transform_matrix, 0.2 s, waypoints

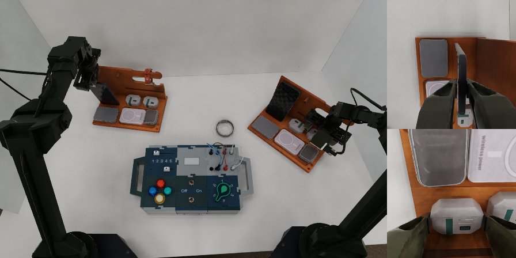R 378 -451 44, 12 -6 -99, 69 73 4, 61. L 553 342 172, 14 14 -98, 98 -17 12, 9. Camera -3 -1 871, 46 0 -89, -3 -100 -2
right matrix: -0.717 0.686 0.123 0.378 0.685 0.726 -0.057 -0.451 -0.128 0.043 -0.991 0.044; gripper: 0.061
left matrix: 0.147 0.979 0.142 0.553 0.977 -0.166 0.137 0.342 0.157 0.118 -0.980 0.172; gripper: 0.009

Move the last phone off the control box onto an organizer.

right matrix: -0.714 0.691 0.115 0.375 0.689 0.722 -0.060 -0.455 -0.124 0.037 -0.992 0.037; gripper: 0.048
left matrix: 0.143 0.976 0.162 0.556 0.975 -0.167 0.145 0.342 0.169 0.137 -0.976 0.181; gripper: 0.000
